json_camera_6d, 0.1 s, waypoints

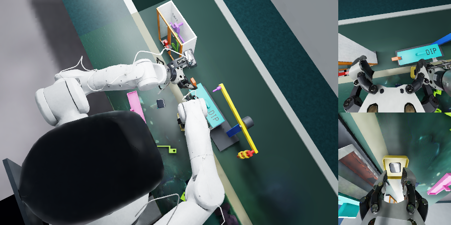R 88 45 1195, 0 23 97, -97 24 -6, 39. L 97 -164 1075, 76 -11 64, 32 92 -22, 120. Camera 1213, 0 -23 -97
{"right": {"position": [0.088, 0.045, 1.195], "rotation": [0.252, 0.941, -0.226, -0.968, 0.245, -0.059], "gripper": 0.039}, "left": {"position": [0.097, -0.164, 1.075], "rotation": [0.571, -0.370, -0.733, 0.318, 0.923, -0.218], "gripper": 0.120}}

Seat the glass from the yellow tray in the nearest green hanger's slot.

{"right": {"position": [0.087, 0.047, 1.204], "rotation": [0.257, 0.939, -0.229, -0.966, 0.250, -0.059], "gripper": 0.038}, "left": {"position": [0.097, -0.164, 1.075], "rotation": [0.571, -0.370, -0.733, 0.318, 0.923, -0.218], "gripper": 0.120}}
